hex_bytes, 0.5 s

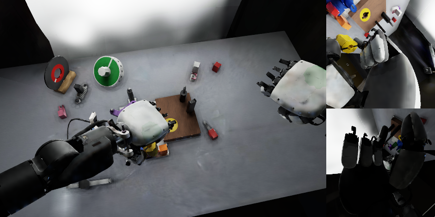R 271 450 234, -31 95 6, 67 26 -69, 34, tips 43 104 69, 46 44 74, 27 74 4, 40 74 -9, 51 73 -27. L -33 520 138, 45 79 -42, 69 -1 73, 30, tips 35 -101 70, 35 -44 71, 12 -75 5, 24 -77 -10, 38 -77 -26. Camera 640, 0 90 43, 100 0 0

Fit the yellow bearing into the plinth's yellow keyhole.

80080080080080080095080080080080080080080080080080080080080080080086E9E97DF8E5928413FFF800800800800800800800800800800800800800800800
